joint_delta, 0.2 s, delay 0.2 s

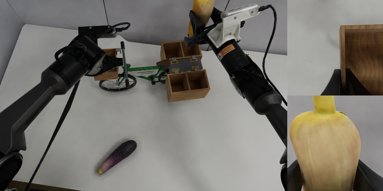R joints 17 109 -77 -27 -27 22, 545 -90 311, 86 49 -9, 50 -87 -1, 46. L joints -25 103 -87 19 66 -45, 398 194 206, 32 16 -93, 25 -96 -8, 3. Camera 76 7 865, 36 5 -93, 13 -99 0

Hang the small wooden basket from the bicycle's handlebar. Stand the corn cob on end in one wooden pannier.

R499517523530462466479 L483507502504501475497
